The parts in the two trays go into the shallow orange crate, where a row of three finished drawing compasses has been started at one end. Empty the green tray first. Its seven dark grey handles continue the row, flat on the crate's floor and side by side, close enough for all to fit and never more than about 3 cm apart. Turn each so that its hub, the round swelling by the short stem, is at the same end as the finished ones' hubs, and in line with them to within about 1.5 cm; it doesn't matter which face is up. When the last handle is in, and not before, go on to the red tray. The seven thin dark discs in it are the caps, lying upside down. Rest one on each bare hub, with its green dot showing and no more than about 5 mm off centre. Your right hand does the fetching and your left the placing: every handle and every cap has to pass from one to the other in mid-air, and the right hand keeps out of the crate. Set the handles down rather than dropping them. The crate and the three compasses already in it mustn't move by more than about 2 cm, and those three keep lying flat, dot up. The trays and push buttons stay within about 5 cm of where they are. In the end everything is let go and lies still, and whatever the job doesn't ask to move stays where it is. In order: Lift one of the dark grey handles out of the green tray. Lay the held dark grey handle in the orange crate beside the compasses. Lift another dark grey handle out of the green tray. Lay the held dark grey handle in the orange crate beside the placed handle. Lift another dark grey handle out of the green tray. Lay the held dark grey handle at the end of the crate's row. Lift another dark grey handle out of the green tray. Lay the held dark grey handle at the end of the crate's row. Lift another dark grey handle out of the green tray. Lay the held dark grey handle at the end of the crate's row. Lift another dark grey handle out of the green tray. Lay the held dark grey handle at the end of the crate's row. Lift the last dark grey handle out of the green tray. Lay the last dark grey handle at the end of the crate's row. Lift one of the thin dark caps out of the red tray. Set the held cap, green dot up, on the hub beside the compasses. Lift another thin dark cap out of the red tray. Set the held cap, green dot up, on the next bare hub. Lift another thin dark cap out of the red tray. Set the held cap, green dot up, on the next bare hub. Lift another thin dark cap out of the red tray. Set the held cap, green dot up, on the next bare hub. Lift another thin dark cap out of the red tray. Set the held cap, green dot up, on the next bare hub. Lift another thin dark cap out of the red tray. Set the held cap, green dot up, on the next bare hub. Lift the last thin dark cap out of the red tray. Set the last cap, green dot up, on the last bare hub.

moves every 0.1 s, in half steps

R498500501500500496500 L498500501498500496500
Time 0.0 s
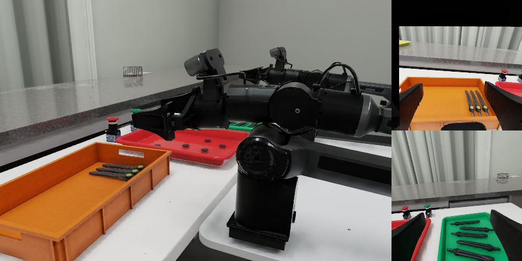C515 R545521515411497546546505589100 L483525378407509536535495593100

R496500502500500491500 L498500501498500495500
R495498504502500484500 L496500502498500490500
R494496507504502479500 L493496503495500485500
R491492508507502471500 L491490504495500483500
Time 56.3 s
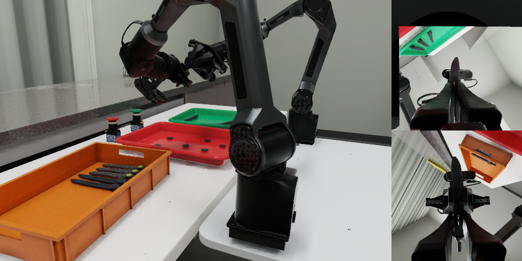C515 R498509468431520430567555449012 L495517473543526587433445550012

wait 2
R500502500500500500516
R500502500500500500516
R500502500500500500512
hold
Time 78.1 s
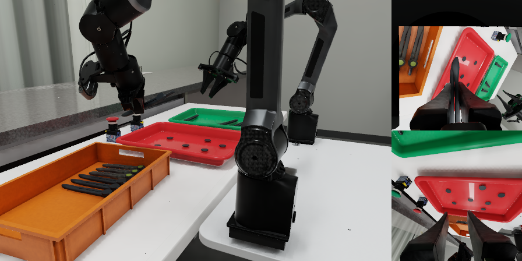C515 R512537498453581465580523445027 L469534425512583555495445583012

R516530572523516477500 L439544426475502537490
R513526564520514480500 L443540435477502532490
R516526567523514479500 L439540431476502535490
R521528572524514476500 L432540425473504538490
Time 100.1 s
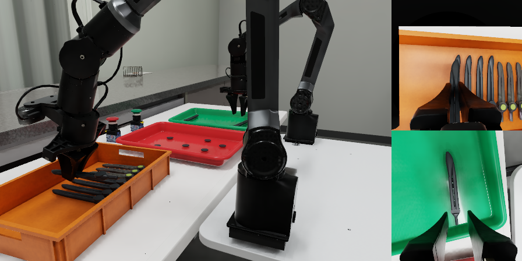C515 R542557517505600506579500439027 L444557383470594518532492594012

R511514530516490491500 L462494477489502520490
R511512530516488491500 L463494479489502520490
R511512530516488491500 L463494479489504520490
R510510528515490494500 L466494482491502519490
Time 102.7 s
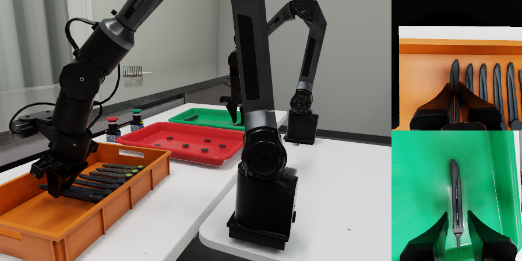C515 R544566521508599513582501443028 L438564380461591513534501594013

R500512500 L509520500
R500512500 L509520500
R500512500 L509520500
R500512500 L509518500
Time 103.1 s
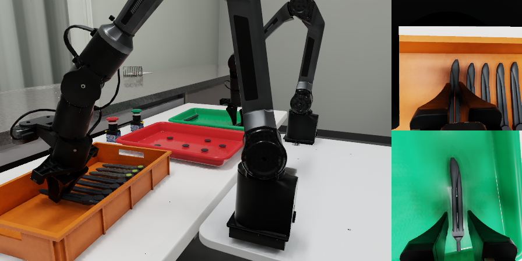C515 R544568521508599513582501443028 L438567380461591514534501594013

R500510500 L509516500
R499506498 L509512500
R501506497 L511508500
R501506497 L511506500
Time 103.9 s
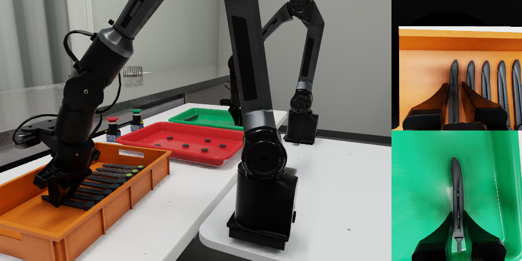C515 R544568521508599513582501443012 L439568381462591514534500594021

R497506499
R497506499
R497506499
R497506499
R497506499
R497506499
R497506499
R497506499
R497506499
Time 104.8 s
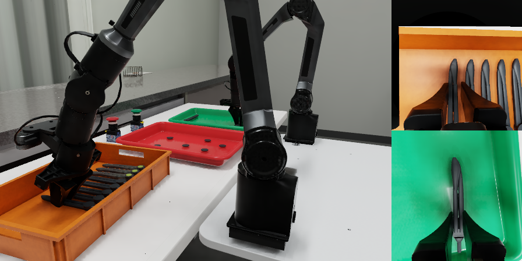C515 R544568521508599513582501443012 L439569381462591514534500594020

R497506499
R497506499
R497506499
R497506499
R497506499
R497506499
R497506499
R497506499
R497490499 L500482500
R497476499 L500466500
R490448498497498508490 L504436505503496497500
R481420495493496514490 L504414509505496496500
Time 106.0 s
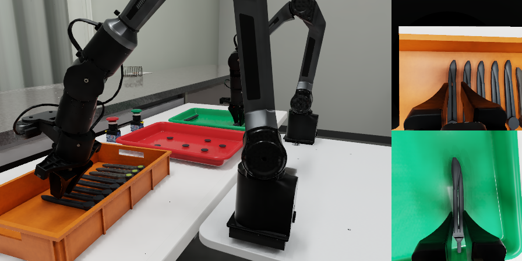C515 R543565521506599513583502444012 L439562381462591515533499594020

R470394487487492521490 L515400528517488488500
R465382476482488528504 L528400544525484482500
R462392464479486531500 L540420557530482474500
R459404457475486533490 L549440568530484469500
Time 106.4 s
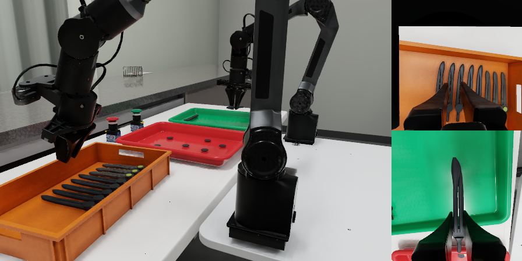C515 R537550517492600504585508448012 L443547386467592523524485596020

R467432464481490526490 L541462558524490474500
R461440460480490529490 L543474564522492471512
R455442457477490532490 L548478570525492467512
R460448463482492528504 L540484561520492471506
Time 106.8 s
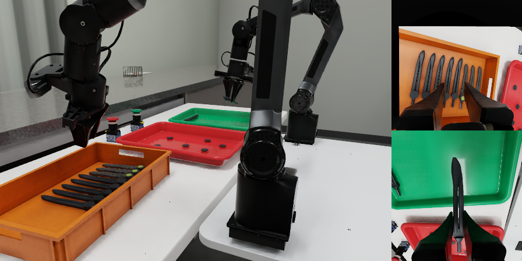C515 R533543512481598492587513452012 L449542395478592532516471594031

R455448457479490531500 L544486566521492469500
R448448451476490535490 L549488572523492464500
R454452459481490530490 L544492561520494467500
R449450453479490531490 L549492568521494464500
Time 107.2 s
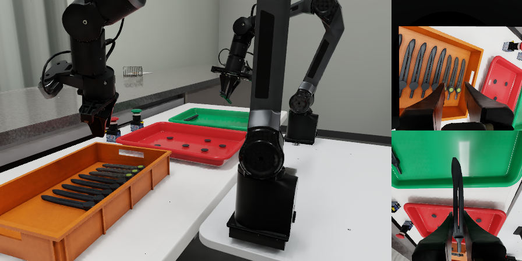C515 R528540505472594481587517455012 L454540403488591540507461592031

R444448448476490535504 L553490575524492461500
R451452454479492531500 L546490565520494465500
R447450449476492535490 L550488570523494462500
R440448443475492537490 L555484576524492459500
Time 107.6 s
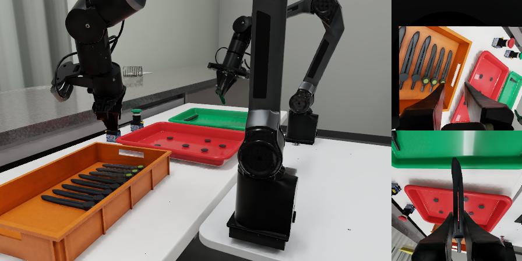C515 R522536499463588469587522457012 L459538412497587548497452587031

R446452452478494534490 L549486568521494463500
R444450448476492535504 L554484573522494460500
R442448442472492536500 L556480578525494456500
R448452451475494533490 L551482567523496462500
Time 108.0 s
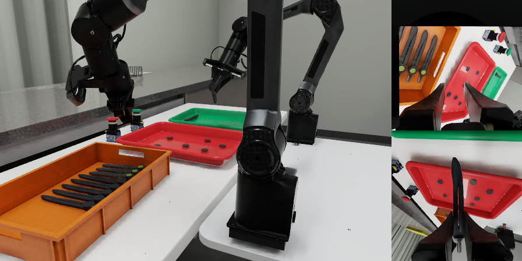C515 R516532492454578459586529458012 L465536422507582557485445582031

R446448447473494534490 L554478573524496459500
R442442442470492537490 L558474577526496456500
R450446450475494533504 L553478566522498460500
R447440449472494536500 L557472571525498456500
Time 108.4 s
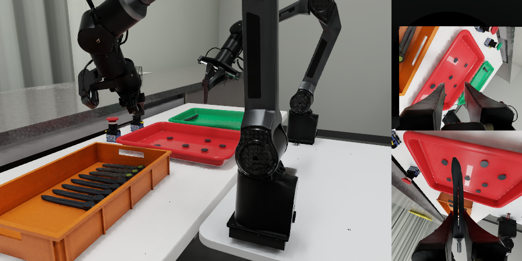C515 R510528485447568449584535459012 L469534431515575565474440575031

R446434443469494538490 L560468576527496451500
R452438451473494534490 L555470565523498457500
R453430448471494534490 L558466568524498455500
R451424443469494538504 L563462575527498451500
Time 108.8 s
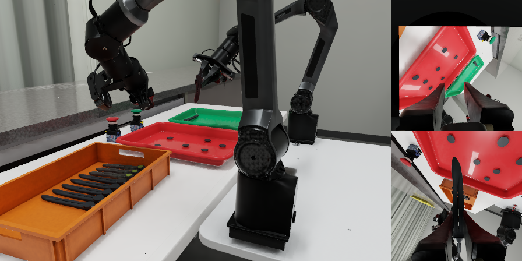C515 R505525478442555440582541460012 L474531440521566572462437568031

R458430453471496533500 L558466562525500456500
R457424451468494536490 L559460566525500452500
R457418447466494537490 L561454569528500449500
R465424454469494533490 L556458558524500455500
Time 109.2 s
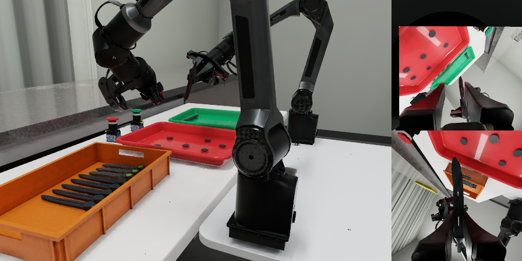C515 R499521471439542432578546458012 L478528450527555579450438560031

R470424456471496533504 L555454557525502456500
R474426461472496530500 L553454551525502456500
R478424464473494529490 L552456549525502456500
R480426469474496526490 L549456542523504462500
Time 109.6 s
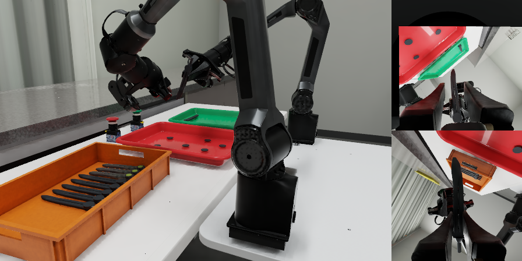C515 R496518466438532429576549456012 L482526457530545584440440554031

R488430477477496523490 L544458535521504464500
R493430484481496521504 L540458531519506468500
R496434486482498519500 L538460527519506470500
R499434487484496518490 L538460523518506470500
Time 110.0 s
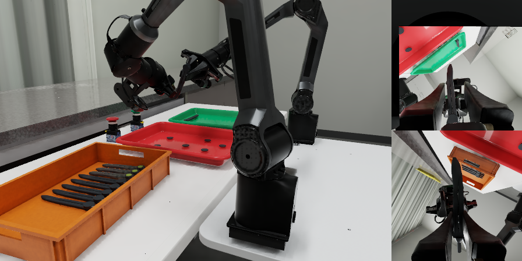C515 R495518465437530428575549456012 L484524461532539586435443550031

R499434487484496518490 L538458523518506472500
R499434487484496518490 L537458521518508472500
R498438490486498517490 L536458521518508472500
R497450493489500514504 L533462516517508475500
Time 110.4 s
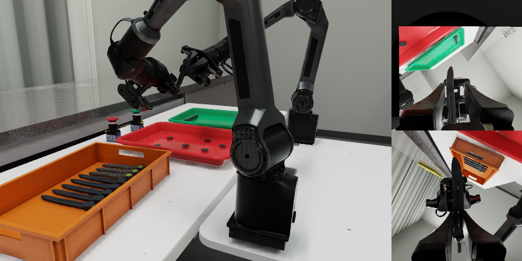C515 R495513464437524426573550454012 L485523463532536588431445548031

R498466496493500510500 L531462511516508478500
R499482498495500504490 L529462507515510480500
R500492500 L529464507513510481500
L529464507513510481500
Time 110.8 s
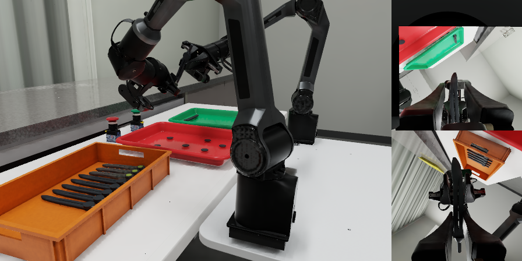C515 R494510463437520425572551453012 L485523464532535588430446547031

L529464507514510483500
R500500500500502500504 L528468503513510485500
L524472500510510489500
R498502501500500500490 L517482499508508492500
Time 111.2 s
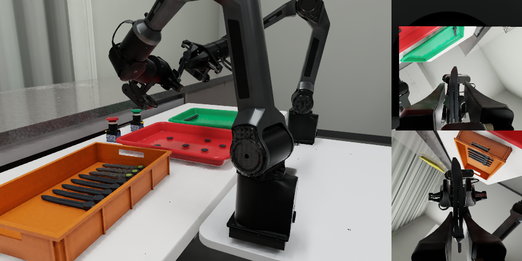C515 R494509463436520425571552453012 L488520465536529589428448546031

R498504501 L513488499505506496500
R498504501 L506494499
R498504501501500497504 L502496499
R498504501
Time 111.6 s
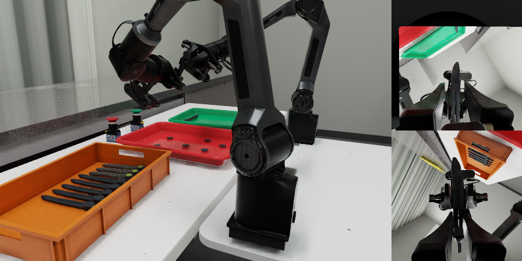C515 R494509463436520425571552453012 L489519464538527588428449547031

R498504501499500498490
R500506500
R500506500
R500504500 L502498505
R500504500500500500504 L507494510
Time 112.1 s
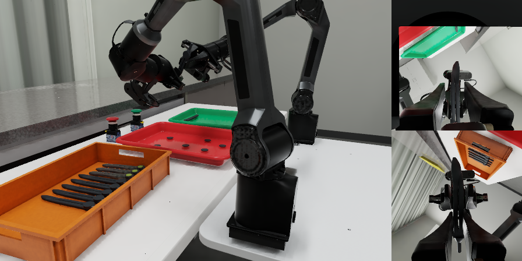C515 R494509463436520425571552453012 L489518465539527588428448547031

L506494508
R500502500500500500490 L505496511
R502502499 L503496512
L502496510
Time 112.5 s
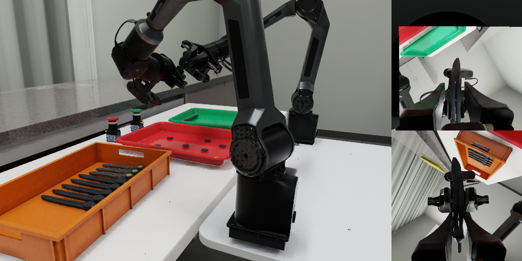C515 R494510464436520425571552453012 L491518466540526588429448547031

R500502500500500500504 L502498510
L500498511
R502502499500500500490 L500498511
R502502499 L500498509
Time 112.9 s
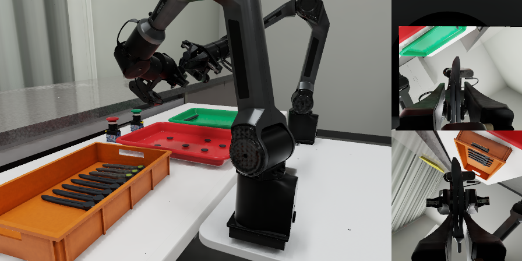C515 R494510463437520425572552453012 L492517468540526588429448547031

R500500500 L498500505
R500498500500500500504 L495500504
L495500502
R500498500500500500490 L495500502
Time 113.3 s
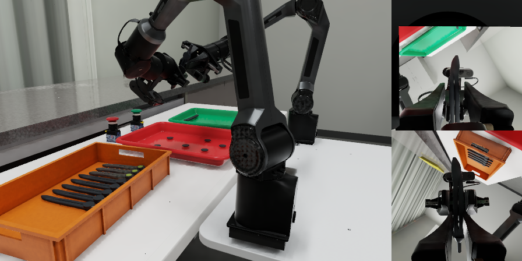C515 R494510463437520425572552453012 L492517468539526588429448547031

L496500502499496503476
L496500502499496503476
R500498500500500500504 L498500501501498502488
L498498501501498502495
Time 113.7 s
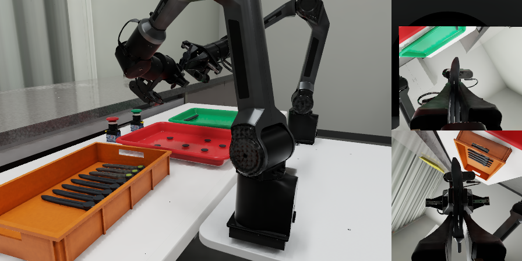C515 R494510464436520425571552453012 L492518468539527588428448547013

R500500500500500500490 L498498501501498502495
L500498500501498502495
R500500500500500500504
hold
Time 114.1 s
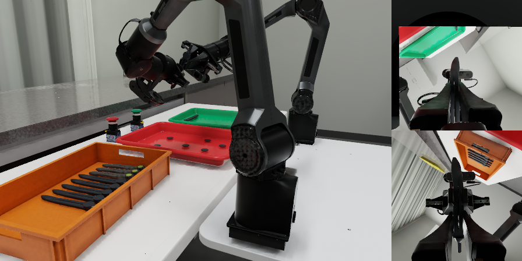C515 R494510464436520425571552453012 L492518468538527589428448547013

R500500500500500500490
hold
R500500500500500500504
R500498500500500500514
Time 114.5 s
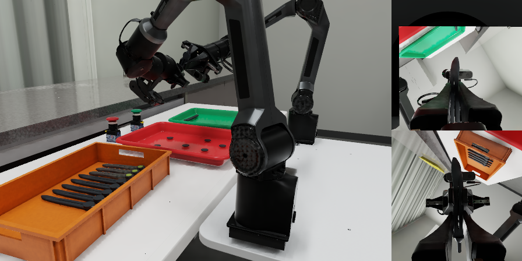C515 R494510464436520425571552453014 L492518468537527589428448546013

R500500500499500498511
R500500500500500500505
L504502498
L504504498
L504502498
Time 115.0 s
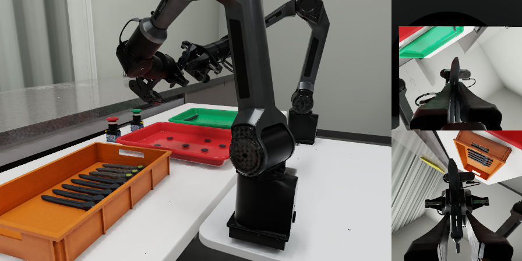C515 R494510464436520425572551452022 L491517468536526589428448545013

R505504511505502498500 L496508486496504506490
R510508524508504494500 L488512477491504510490
R515516544515506489500 L477520458487506521490
R519520559520510485500 L464522444484508529490
